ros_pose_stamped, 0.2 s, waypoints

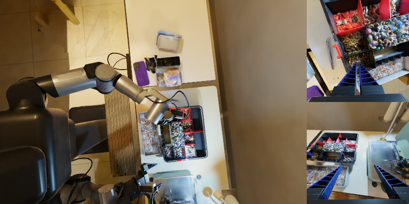R 438 -231 162, 80 10 -59, 11 -99 -1, 103. L 511 72 65, 20 -17 -97, -24 -96 12, 9. Camera 446 110 1039, 0 5 -100, 99 -10 0
right_pose: {position: {x: 0.4380, y: -0.2310, z: 0.1615}, orientation: {x: -0.891, y: -0.048, z: -0.450, w: 0.031}}
right_gripper: {position: 0.1034}
left_pose: {position: {x: 0.5107, y: 0.0720, z: 0.0650}, orientation: {x: 0.985, y: -0.112, z: 0.108, w: 0.072}}
left_gripper: {position: 0.0094}

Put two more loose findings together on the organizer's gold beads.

left_pose: {position: {x: 0.5110, y: 0.0723, z: 0.0650}, orientation: {x: 0.985, y: -0.113, z: 0.109, w: 0.071}}
left_gripper: {position: 0.0073}
